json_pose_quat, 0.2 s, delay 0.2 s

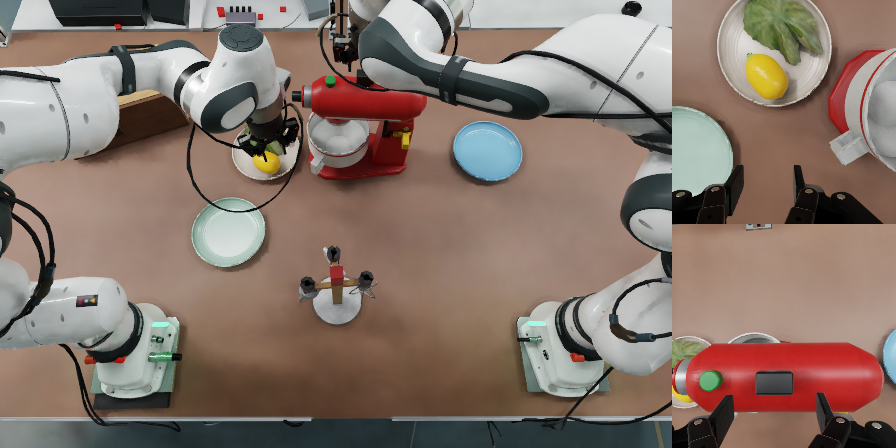R 499 -42 391, 26 -2 -96, -5 -100 1, 72. L 399 175 216, -1 0 -100, 38 -93 0, 46. Camera -106 22 1058, 36 1 -93, 0 -100 -1
{"right": {"position": [0.499, -0.042, 0.391], "rotation": [0.007, 0.991, -0.022, 0.133], "gripper": 0.072}, "left": {"position": [0.399, 0.175, 0.216], "rotation": [0.001, -0.981, -0.192, 0.003], "gripper": 0.046}}

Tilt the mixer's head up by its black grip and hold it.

{"right": {"position": [0.503, -0.038, 0.389], "rotation": [0.002, 0.991, -0.021, 0.131]}, "left": {"position": [0.399, 0.177, 0.217], "rotation": [0.002, -0.981, -0.192, 0.000]}}
